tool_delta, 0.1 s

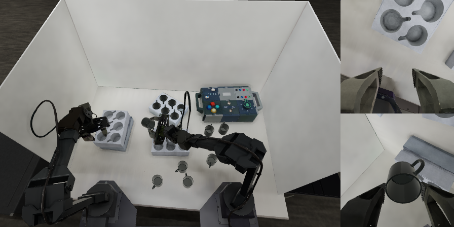R -116 830 450, -64 50 58, -24 59 -77, 50. L -348 788 365, 1 100 1, 92 -1 40, 46. Camera 1030, -2 85 53, 100 2 0

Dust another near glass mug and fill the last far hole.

R559522497477536528486 L500500500500500500500
